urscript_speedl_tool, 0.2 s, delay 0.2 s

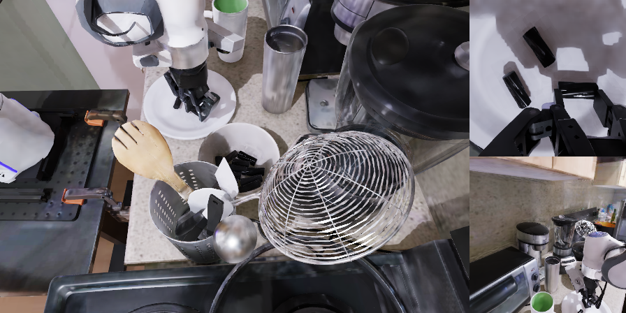R -92 520 402, -1 100 0, 79 1 -61, 37. Camera 546, 0 88 48, 100 1 0

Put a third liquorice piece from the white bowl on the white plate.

speedl(in_tool([0.000, -0.001, 0.002, 0.00, 0.00, 0.00]), a=5)
rq_move(255)
